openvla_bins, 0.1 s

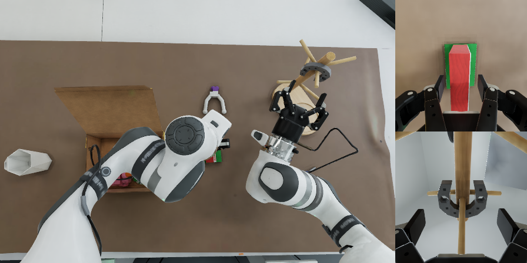R 314 -126 566, 42 -90 -6, -90 -43 6, 88. L 41 55 679, 18 14 97, 98 -11 -17, 55. Camera 751, 2 -15 -99

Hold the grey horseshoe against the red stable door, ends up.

128 128 128 128 128 128 255 128 128 128 128 128 128 159
